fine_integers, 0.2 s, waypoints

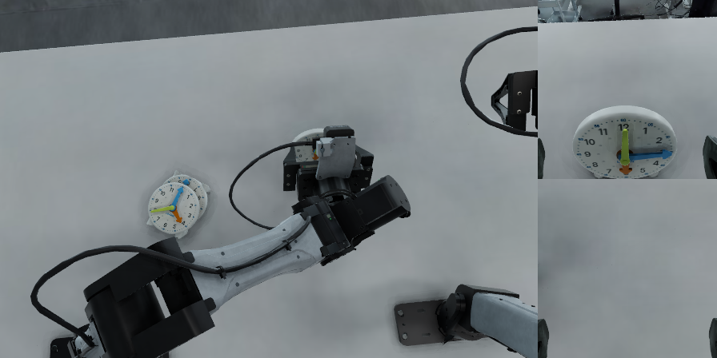R 277 -345 302, 47 0 -88, 1 -100 0, 98. L 303 -94 102, 89 -1 -46, -1 -100 -1, 97. Camera 55 20 802, 28 -3 -96, -10 -100 0
27687,-34521,30245,30461,141,7624,9809,30298,-9441,10243,-26832,317,-16238,9713

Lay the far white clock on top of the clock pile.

27691,-34517,30263,30459,142,7636,9820,32745,-9560,8975,-26994,407,-15835,9820
